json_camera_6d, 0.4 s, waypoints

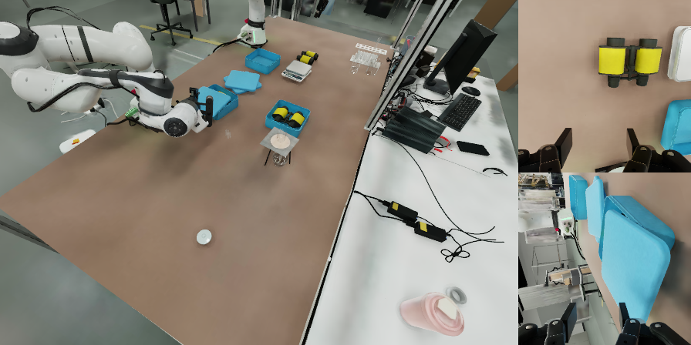R -284 -336 998, -4 -54 84, -14 83 53, 51. L 392 -1061 1474, -36 63 68, -44 53 -72, 62. Camera 776, 7 -59 -80
{"right": {"position": [-0.284, -0.336, 0.998], "rotation": [0.989, 0.096, 0.111, -0.140, 0.835, 0.533], "gripper": 0.051}, "left": {"position": [0.392, -1.061, 1.474], "rotation": [0.820, 0.565, -0.091, -0.444, 0.529, -0.723], "gripper": 0.062}}

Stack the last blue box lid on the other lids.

{"right": {"position": [-0.287, -0.298, 0.991], "rotation": [0.996, 0.082, 0.023, -0.080, 0.798, 0.597], "gripper": 0.052}, "left": {"position": [0.392, -1.061, 1.474], "rotation": [0.820, 0.565, -0.091, -0.445, 0.529, -0.723], "gripper": 0.062}}
